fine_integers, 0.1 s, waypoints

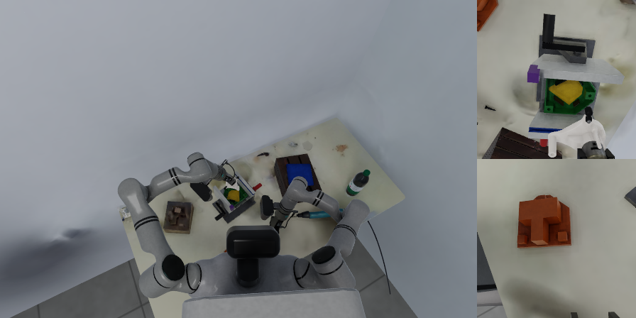R 235 -135 94, -20 21 -96, 98 -3 -21, 40. L 421 39 259, 33 -33 -88, 75 66 3, 24. Camera -146 48 1287, 54 -4 -84, -4 -100 2
23546,-13512,9359,-20635,-19548,-13,3969,42143,3883,25878,11174,24327,-2309,2374

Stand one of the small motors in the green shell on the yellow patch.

23484,-13600,9318,-20698,-19525,-48,3988,42120,3360,25355,11926,24011,-2507,0
